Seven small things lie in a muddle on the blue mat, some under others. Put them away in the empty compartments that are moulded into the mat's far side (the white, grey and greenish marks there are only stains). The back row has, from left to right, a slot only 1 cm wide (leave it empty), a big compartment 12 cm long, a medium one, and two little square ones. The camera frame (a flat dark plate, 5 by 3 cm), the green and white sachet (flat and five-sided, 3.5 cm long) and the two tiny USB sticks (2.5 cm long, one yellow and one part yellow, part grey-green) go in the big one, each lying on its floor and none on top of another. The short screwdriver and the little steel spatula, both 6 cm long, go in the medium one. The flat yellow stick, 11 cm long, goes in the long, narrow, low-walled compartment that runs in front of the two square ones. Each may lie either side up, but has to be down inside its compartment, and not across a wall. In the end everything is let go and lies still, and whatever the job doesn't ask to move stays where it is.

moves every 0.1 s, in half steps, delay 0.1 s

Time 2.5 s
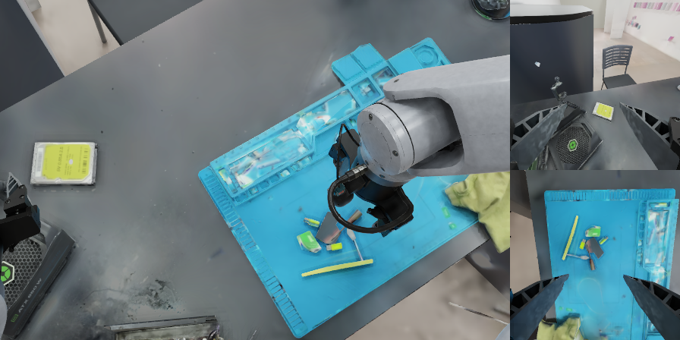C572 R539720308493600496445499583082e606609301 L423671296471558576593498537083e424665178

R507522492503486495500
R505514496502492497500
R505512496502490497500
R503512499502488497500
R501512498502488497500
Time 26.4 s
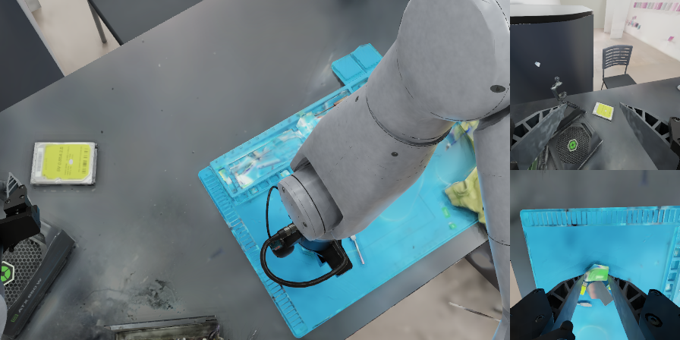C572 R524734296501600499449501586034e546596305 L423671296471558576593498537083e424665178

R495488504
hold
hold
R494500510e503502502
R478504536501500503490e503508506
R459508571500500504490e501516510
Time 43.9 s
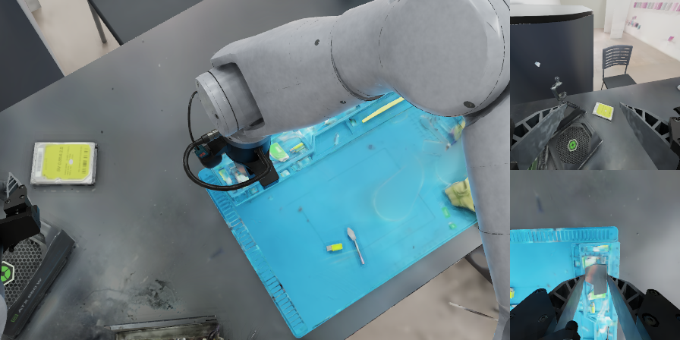C572 R499731326500600500450500587031e545607309 L423671296471558576593498537083e424665178

R500510500
R500522500
R503526499
R501524498
R500516500
R500512500
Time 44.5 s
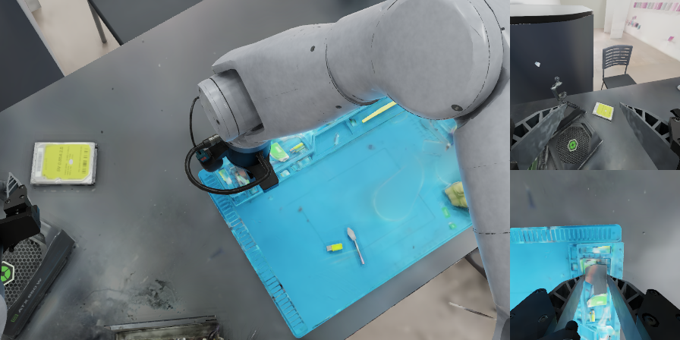C572 R499736326500600500450500587031e544610310 L423671296471558576593498537083e424665178

R500506500500500500514
R500504500500500500505
hold
hold
hold
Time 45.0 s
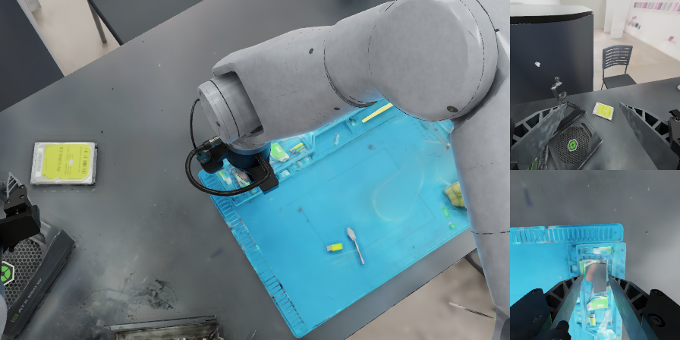C572 R499737326500600500450501587036e544610310 L423671296471558576593498537083e424665178

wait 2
R500488500
R500478500
R501468503500500500482
R501462503500500500482
R499474502500500500490
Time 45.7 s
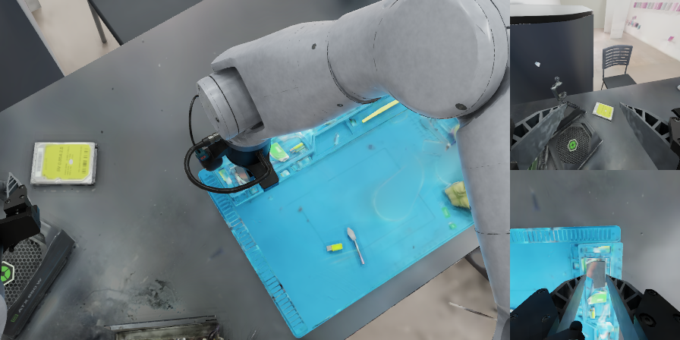C572 R499732326500600500450500586020e544608309 L423671296471558576593498537083e424665178

R500490500
hold
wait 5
R504502493500502500500e503496499
R519508474498504503500e508488498
R543516449497510505500e515478497
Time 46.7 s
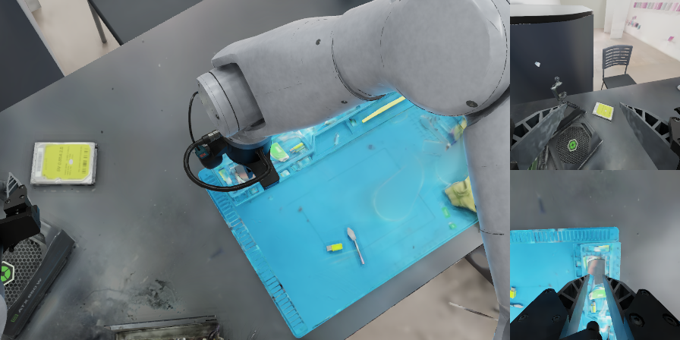C572 R500731324499600499451500587019e546604309 L423671296471558576593498537083e424665178

R571518428496516502500e521472496
R589516412495522502500e525466493
R601508410497528501500e526464492
R609500413500532496500e526466492
R604492421501530494500e526470492
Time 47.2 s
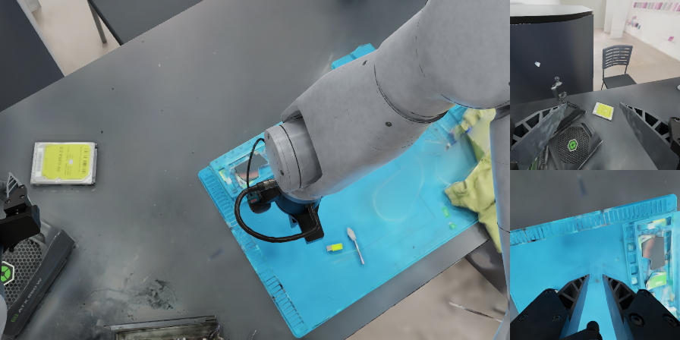C572 R521735304497600499471500596019e551598308 L423671296471558576593498537083e424665178

R586490438501524494500e520476493
R557490461500516496500e512484495
R523494483499506497500e506492497
R504498498
hold
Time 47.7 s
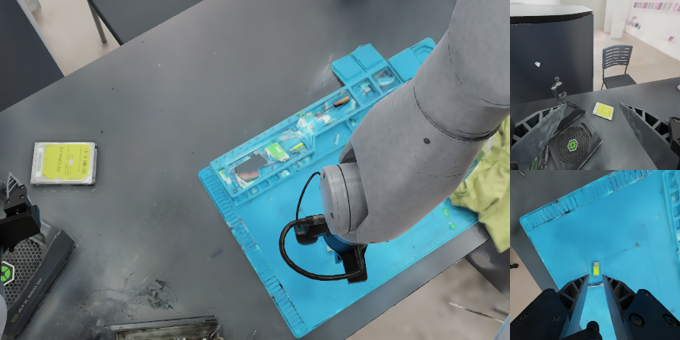C572 R534733295500600500483500598019e554594307 L423671296471558576593498537083e424665178

hold
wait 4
R500510500
R498518499500498500500
R498520499
R498518499
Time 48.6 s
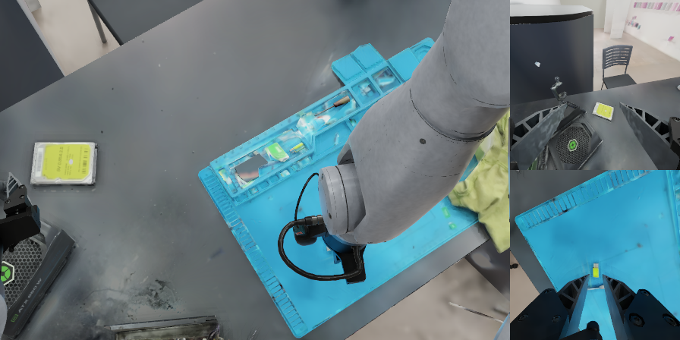C572 R533735295500600499483501598019e553596307 L423671296471558576593498537083e424665178

R500514500
R500512500
R500506500502498501481
R500502500502498501481
R501500498500498500493
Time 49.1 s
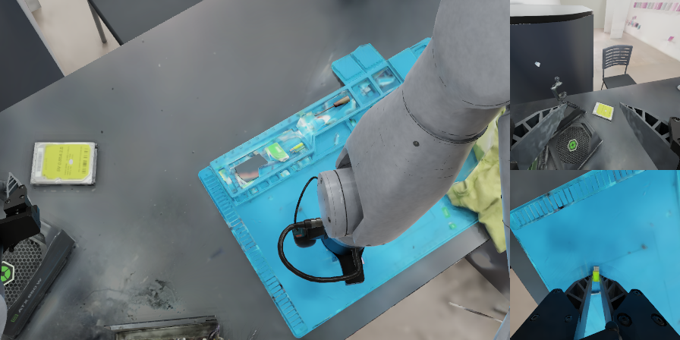C572 R533738295500600500482500598008e552598308 L423671296471558576593498537083e424665178

R500500500500500500493
R500500500500500500493
R500494500
R500486500
R500472500
R500464500
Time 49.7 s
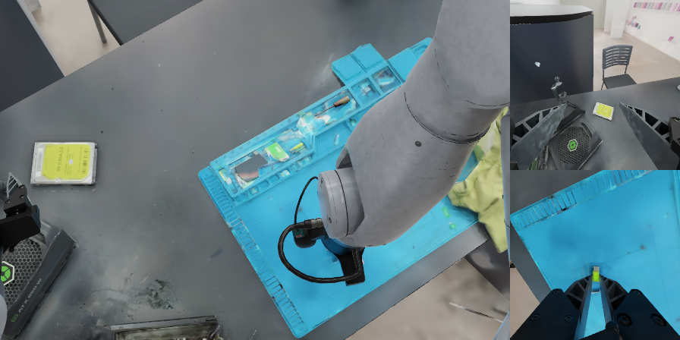C572 R533735295500600500481500598008e553596307 L423671296471558576593498537083e424665178

R499476502
R501490503
hold
hold
hold
